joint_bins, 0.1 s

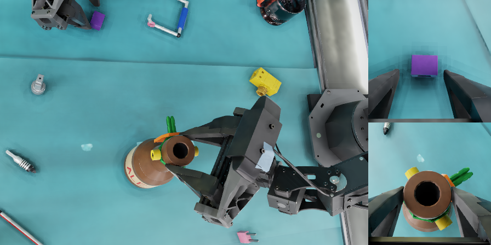R joints 17 2 22 -50 45 80, -41 -18 164, 35 61 -70, 86 -50 -1, 43. L joints 48 24 22 -68 44 118, 228 66 20, -25 -66 -71, -94 35 1, 43. Camera -114 199 696, 19 -38 -90, -9 -92 37

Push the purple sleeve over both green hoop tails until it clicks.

128 128 128 128 128 128 0 127 129 127 127 127 129 159
